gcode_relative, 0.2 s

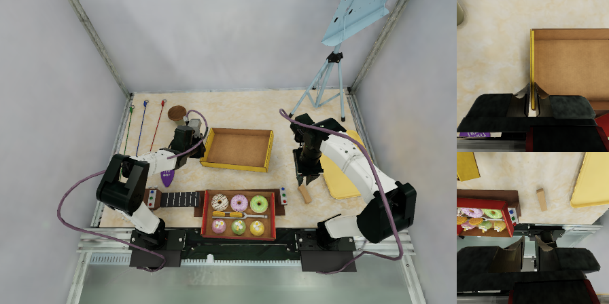R 172 -221 167, -1 0 -100, 0 -100 0, 22. L 371 155 51, 68 -33 -66, -22 -94 24, 9. Camera -162 0 960, 50 4 -87, 1 -100 -4

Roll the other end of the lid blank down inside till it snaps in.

T1 G91 G1 X0.0 Y0.0 Z0.0 A0.0 B0.0 C0.0 S22.5
T2 G91 G1 X-0.6 Y-3.1 Z0.1 A3.0 B-0.4 C2.3 S0.0
